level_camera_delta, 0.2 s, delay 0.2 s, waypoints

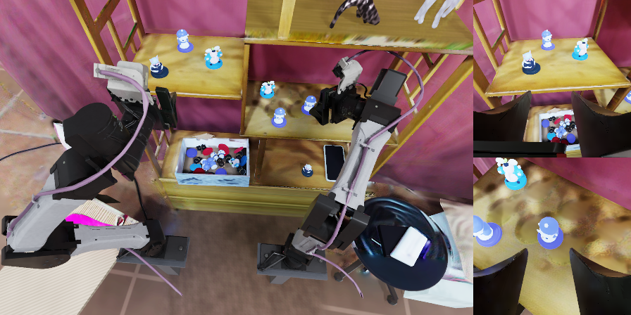R 253 551 535, -46 41 79, 87 2 50, 58. L -161 395 419, 16 -8 98, 99 1 -16, 58. Camera 900, 1 84 54, 100 -1 0

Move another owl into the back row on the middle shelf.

R483491466506510502501 L501500500499500500501
